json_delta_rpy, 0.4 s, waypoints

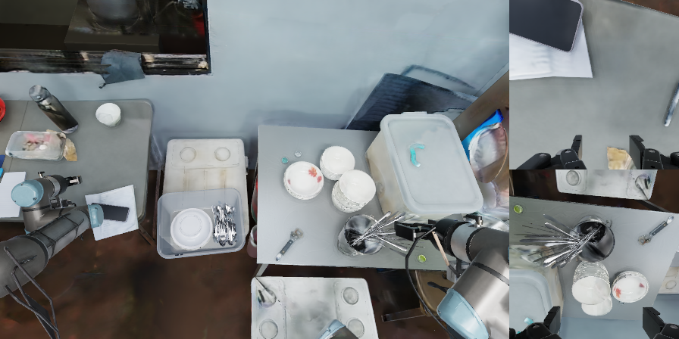R 381 -462 422, 48 2 -88, -2 100 1, 88. L 714 625 -2, 54 9 -84, -19 98 -2, 55. Camera 173 8 1143, 45 -9 -89, -5 -100 8

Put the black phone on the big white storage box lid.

{"left": {"position": {"x": -7.8, "y": 50.3, "z": 29.9}, "rotation": {"roll": 0.0, "pitch": 0.0, "yaw": -0.5}}}
